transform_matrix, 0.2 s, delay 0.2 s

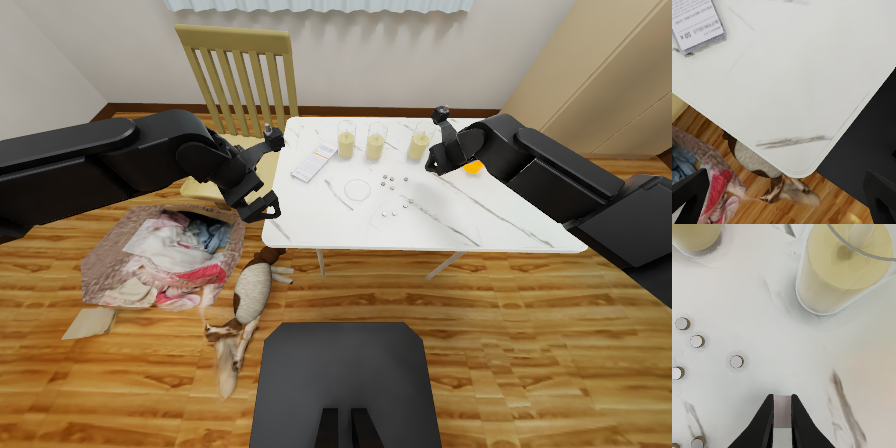R 626 -222 59, 42 20 -89, 43 -90 0, 10. L 484 171 121, 19 -28 -94, -82 -57 0, 99. Base. Camera 218 24 468, 50 0 -87, 0 -100 0
right matrix: 0.803 0.426 0.417 0.626 0.376 -0.905 0.200 -0.222 0.463 -0.003 -0.887 0.059; gripper: 0.010
left matrix: 0.534 -0.823 0.193 0.484 -0.775 -0.568 -0.277 0.171 0.338 -0.002 -0.941 0.121; gripper: 0.099
base: 0.000 0.000 0.000

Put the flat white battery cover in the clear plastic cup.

right matrix: 0.807 0.453 0.380 0.618 0.417 -0.891 0.179 -0.192 0.420 0.014 -0.908 0.068; gripper: 0.008
